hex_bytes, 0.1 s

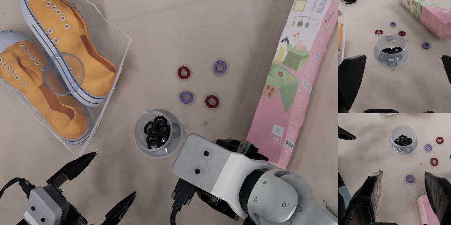R -139 583 74, -65 67 36, 49 1 87, 49. L -288 616 65, 65 32 69, 73 0 -69, 80. Camera 713, -30 93 23, 95 31 0

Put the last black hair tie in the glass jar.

800800800800800800644800800800800800800002
